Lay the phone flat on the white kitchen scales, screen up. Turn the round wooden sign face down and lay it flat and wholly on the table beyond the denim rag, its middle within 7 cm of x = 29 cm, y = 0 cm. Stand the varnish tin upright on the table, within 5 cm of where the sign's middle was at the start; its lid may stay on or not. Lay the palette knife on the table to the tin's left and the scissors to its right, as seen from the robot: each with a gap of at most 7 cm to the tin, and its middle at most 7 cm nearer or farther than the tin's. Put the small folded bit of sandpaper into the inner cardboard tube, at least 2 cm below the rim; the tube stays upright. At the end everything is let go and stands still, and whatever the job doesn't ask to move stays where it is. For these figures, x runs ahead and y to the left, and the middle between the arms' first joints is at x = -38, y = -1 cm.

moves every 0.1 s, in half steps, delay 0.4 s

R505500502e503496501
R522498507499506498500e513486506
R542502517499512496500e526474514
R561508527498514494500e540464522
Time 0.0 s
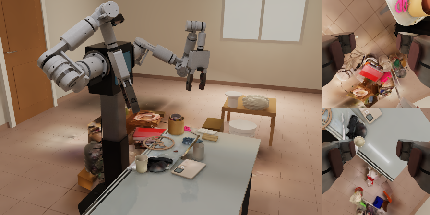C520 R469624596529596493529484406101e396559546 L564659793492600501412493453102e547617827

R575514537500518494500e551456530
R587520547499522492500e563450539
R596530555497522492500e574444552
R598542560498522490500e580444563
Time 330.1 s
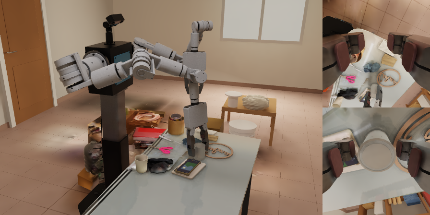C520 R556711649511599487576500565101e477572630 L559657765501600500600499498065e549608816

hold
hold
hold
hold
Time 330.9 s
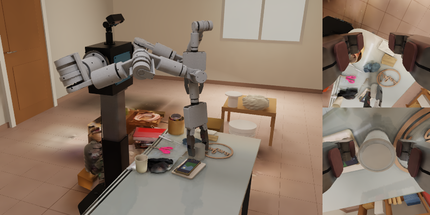C520 R556711649511599487576500565101e477572630 L559657765501600500600499498068e549608816

hold
R500500500500500500460
R500500500500500500460
R500500500500500500489
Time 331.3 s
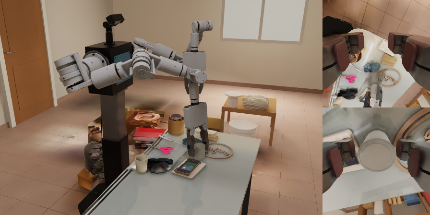C520 R556711649511599487576500565101e477572630 L559657765501600500600499498067e549608816

hold
hold
R500500500500500500506
hold
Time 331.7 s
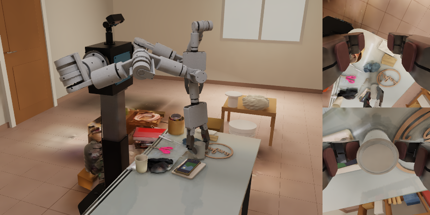C520 R557711650511599487576500565054e477572630 L559657765501600500600499498064e549608816

R500500500500500500509
hold
R500500500500500500508
hold
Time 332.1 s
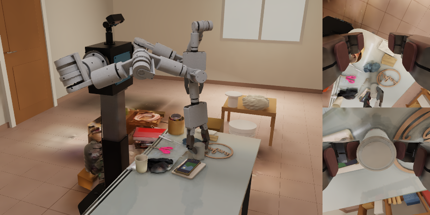C520 R557711650511599487576500565051e477572630 L559657765501600500600499498066e549608816

R500500500500500500506
hold
R500500500500500500506
hold
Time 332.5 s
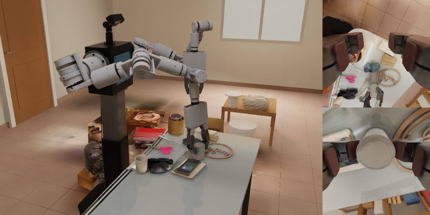C520 R557710650511599487576500565052e477571630 L559657765501600500600499498068e549608816

hold
hold
hold
R500500500500500500505
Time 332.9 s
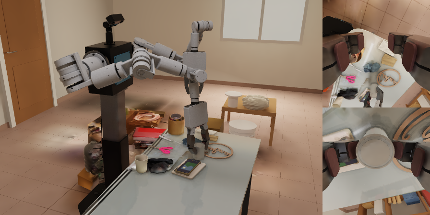C520 R557710650511599487576500565052e477571630 L559657765501600500600499498067e549608816

hold
R500500500500500500508
hold
R500500500500500500508
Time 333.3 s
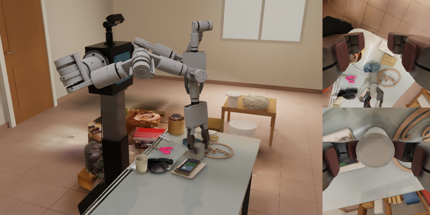C520 R557710650511599487576500565052e477571630 L559657765501600500600499498064e549608816

hold
R500502500500500500508
hold
R500500500500500500506
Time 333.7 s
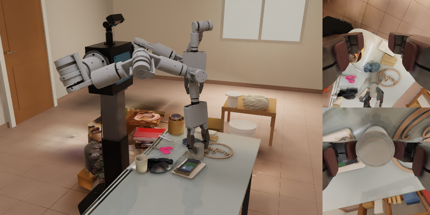C520 R557710650511599487576500565052e477571630 L559657765501600500600499498066e549608816

hold
R500500500500500500506
hold
hold
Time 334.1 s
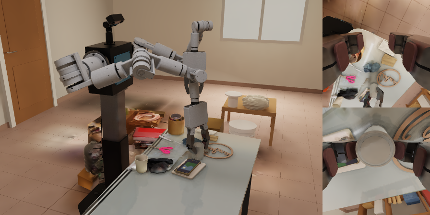C520 R557710650511599487576500565052e477571630 L559657765501600500600499498068e549608816

hold
hold
R500500500500500500505
hold
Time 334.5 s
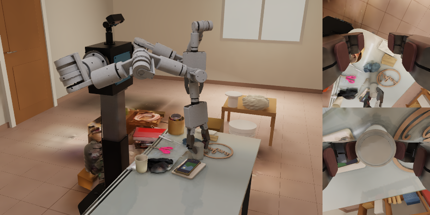C520 R557710650511599487576500565051e477571630 L559657765501600500600499498067e549608816

R500500500500500500506
hold
R500500500500500500506
hold
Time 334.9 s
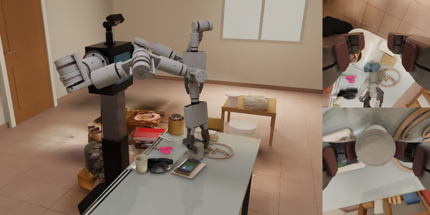C520 R557710650511599487576500565051e477571630 L559657765501600500600499498064e549608816

R500500500500500500506
hold
hold
R500488500500500500506
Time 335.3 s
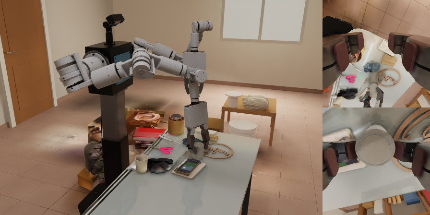C520 R557710650511599487576500565051e477571630 L559657765501600500600499498066e549608816

R500474500
R500460500
R502450499
R502456499
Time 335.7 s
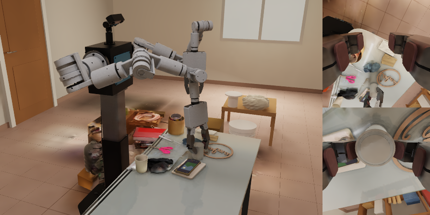C520 R557710650511599487576500565051e477571630 L559657765501600500600499498068e549608816

R503462501
R503480501e494482506
R502494499e496488506
hold
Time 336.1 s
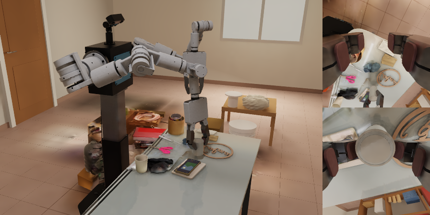C520 R557702649511598487576500565052e476567630 L559657765501600500600499498067e549608816

hold
hold
hold
hold
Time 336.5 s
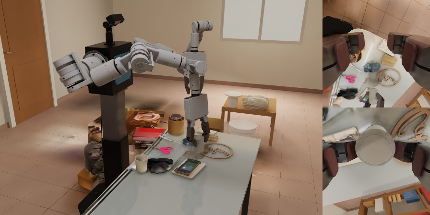C520 R556698649511599487576500564052e475564630 L559657765501600500600499498064e549608816

hold
hold
hold
hold
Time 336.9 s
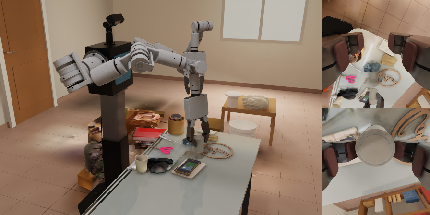C520 R556698649511599487576500564052e475564630 L559657765501600500600499498068e549608816

hold
hold
hold
hold
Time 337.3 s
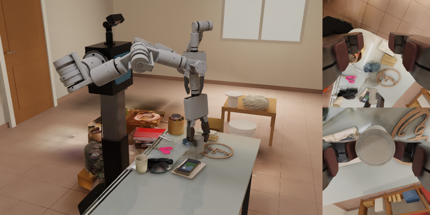C520 R556698649511599487576500565052e475564630 L559657765501600500600499498068e549608816

hold
hold
hold
hold
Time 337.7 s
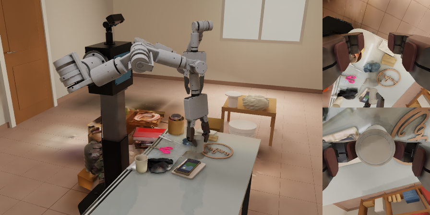C520 R556698649511599487576500565052e475564630 L559657765501600500600499498067e549608816

hold
hold
hold
hold
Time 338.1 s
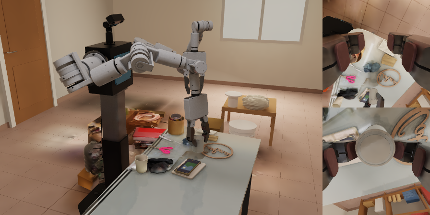C520 R556698649511599487576500565052e475564630 L559657765501600500600499498064e549608816

hold
hold
hold
hold
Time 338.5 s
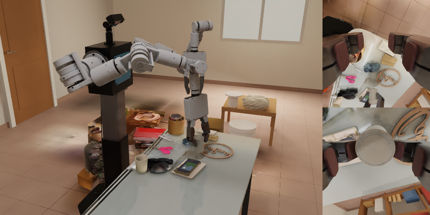C520 R556698649511599487576500565052e475564630 L559657765501600500600499498068e549608816

hold
hold
hold
hold
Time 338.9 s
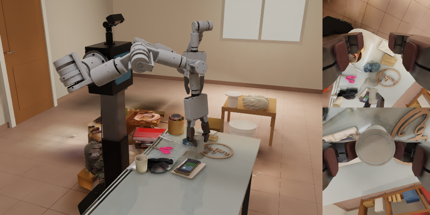C520 R556698649511599487576500565052e475564630 L559657765501600500600499498068e549608816

hold
hold
hold
hold
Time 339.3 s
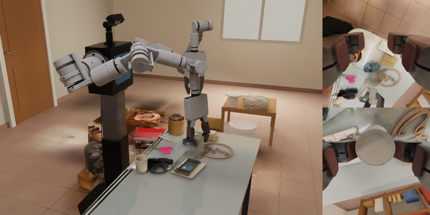C520 R556698649511599487576500565052e475564630 L559657765501600500600499498066e549608816

hold
hold
hold
hold
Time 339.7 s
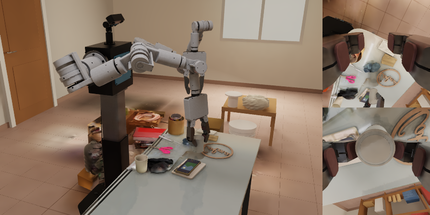C520 R556698649511599487576500565052e475564630 L559657765501600500600499498064e549608816

hold
hold
hold
hold
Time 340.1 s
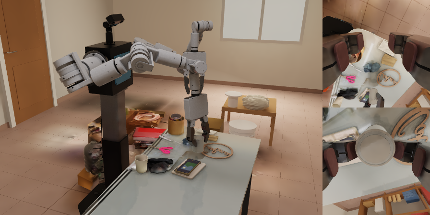C520 R556698649511599487576500565052e475564630 L559657765501600500600499498067e549608816

hold
hold
hold
hold
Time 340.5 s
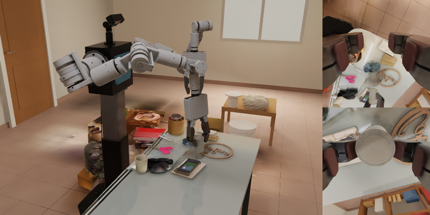C520 R556698649511599487576500565052e475564630 L559657765501600500600499498068e549608816

hold
hold
hold
hold
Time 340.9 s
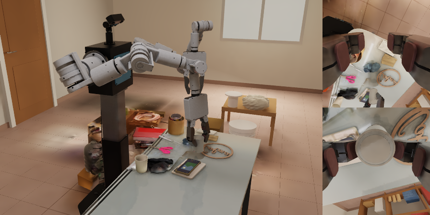C520 R556698649511599487576500565052e475564630 L559657765501600500600499498065e549608816

hold
hold
hold
hold
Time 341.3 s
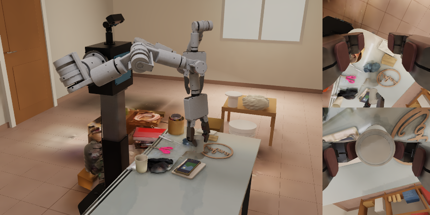C520 R556698649511599487576500565052e475564630 L559657765501600500600499498064e549608816

hold
hold
hold
hold
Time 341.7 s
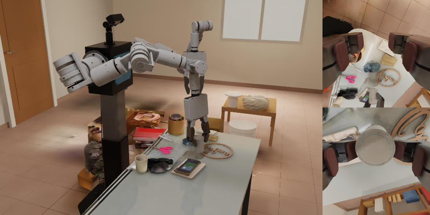C520 R556698649511599487576500565052e475564630 L559657765501600500600499498068e549608816

hold
hold
hold
hold
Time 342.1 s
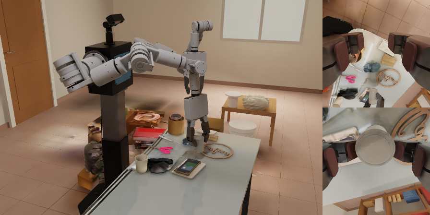C520 R556698649511599487576500565052e475564630 L559657765501600500600499498068e549608816

hold
hold
hold
hold
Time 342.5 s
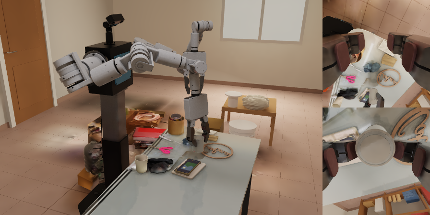C520 R556698649511599487576500565052e475564630 L559657765501600500600499498064e549608816

hold
hold
hold
hold
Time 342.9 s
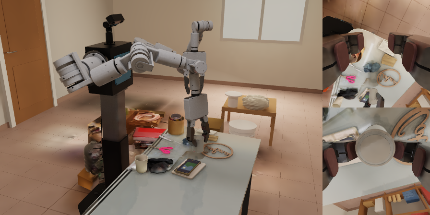C520 R556698649511599487576500565052e475564630 L559657765501600500600499498066e549608816

hold
hold
hold
hold
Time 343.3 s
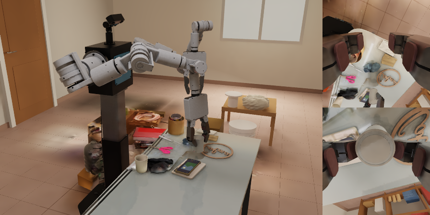C520 R556698649511599487576500565052e475564630 L559657765501600500600499498068e549608816

hold
hold
hold
hold
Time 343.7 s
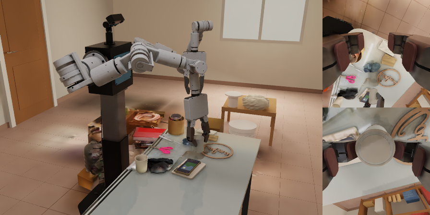C520 R556698649511599487576500565052e475564630 L559657765501600500600499498066e549608816

hold
R487504511e499496503
R455514542499500503500e496490508
R417524577498498505500e493486515
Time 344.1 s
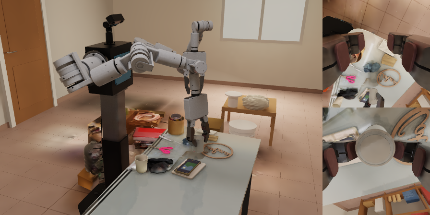C520 R556698649511599487576500565052e475564630 L559657765501600500600499498064e549608816

R386528607498494507500e490480519
R362524620499488504500e488476519
R356516624500484500500e486474516
R359508615499480498500e487478517
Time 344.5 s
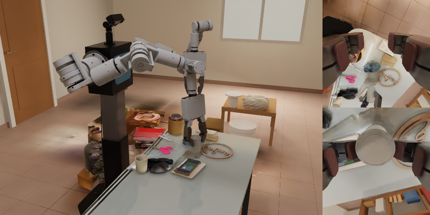C520 R550700655510599486577502564052e474562631 L559657765501600500600499498065e549608816

R375500600503480497500e489480517
R402496576505482496500e491484510
R440496545503488497500e494490506
R478498516e498498505
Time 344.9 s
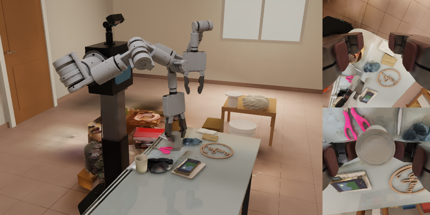C520 R522705679509599486572503570052e472558635 L559657765501600500600499498068e549608816

R495500504
hold
hold
hold
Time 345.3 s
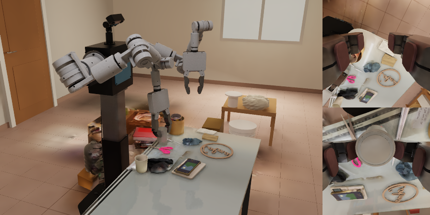C520 R504704693513599489564500577052e470555637 L559657765501600500600499498068e549608816

hold
hold
hold
hold
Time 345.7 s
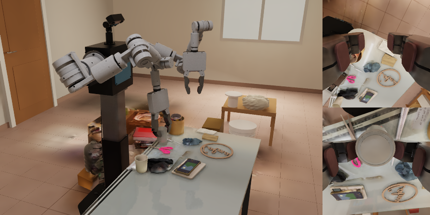C520 R504704693513599489564500577052e470555637 L559657765501600500600499498064e549608816

hold
hold
hold
hold
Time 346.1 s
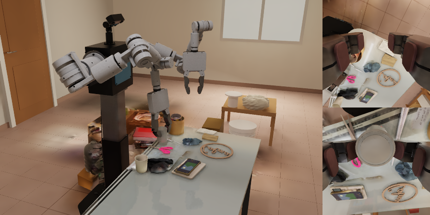C520 R504704693513599489564500577052e470555637 L559657765501600500600499498065e549608816

hold
hold
hold
hold
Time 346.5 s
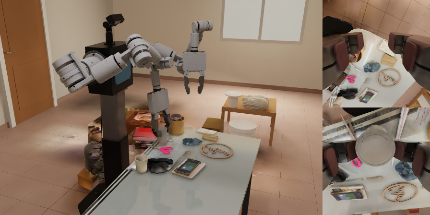C520 R504704693513599489564500577052e470555637 L559657765501600500600499498068e549608816

hold
hold
hold
hold
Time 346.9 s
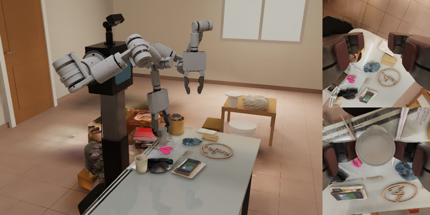C520 R504704693513599489564500577052e470555637 L559657765501600500600499498067e549608816

hold
hold
hold
hold
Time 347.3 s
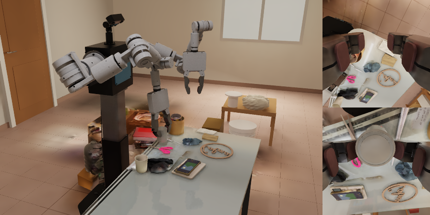C520 R504704693513599489564500577052e470555637 L559657765501600500600499498064e549608816

hold
hold
hold
hold
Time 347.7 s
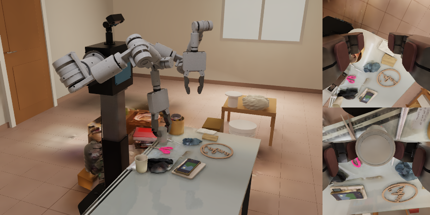C520 R504704693513599489564500577052e470555637 L559657765501600500600499498065e549608816

hold
hold
hold
hold
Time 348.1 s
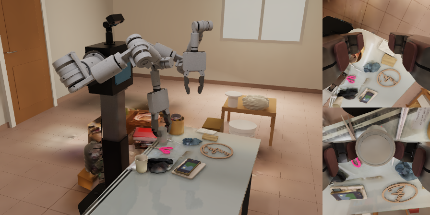C520 R504704693513599489564500577052e470555637 L559657765501600500600499498068e549608816

hold
hold
hold
hold
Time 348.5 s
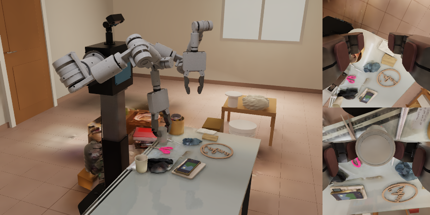C520 R504704693513599489564500577052e470555637 L559657765501600500600499498068e549608816

hold
hold
hold
hold
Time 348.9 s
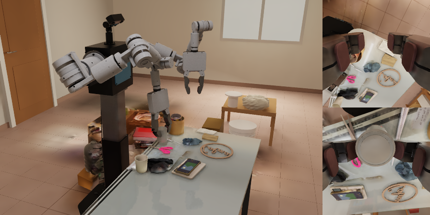C520 R504704693513599489564500577052e470555637 L559657765501600500600499498064e549608816

hold
hold
hold
R502512499e503508503
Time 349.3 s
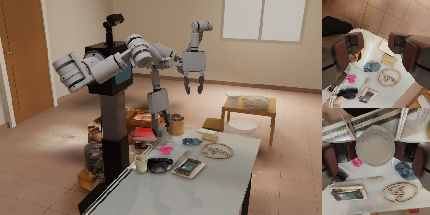C520 R504704693513599489564500577052e470555637 L559657765501600500600499498066e549608816

R500536500e508520510
R498540501e508522510
R498520501e504512505
hold
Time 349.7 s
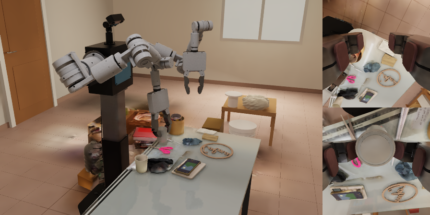C520 R505704693514598489564500577052e470555637 L559657765501600500600499498068e549608816

hold
hold
hold
hold
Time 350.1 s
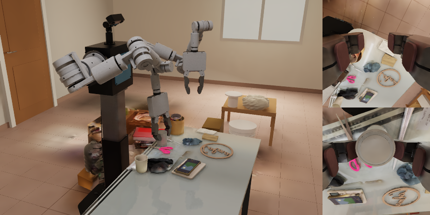C520 R504710693514598489564500577052e471558639 L559657765501600500600499498067e549608816

hold
hold
hold
hold
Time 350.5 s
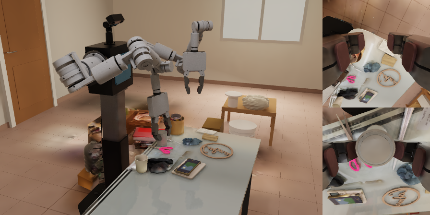C520 R504710693514598489564500577052e471558639 L559657765501600500600499498064e549608816

hold
hold
hold
hold
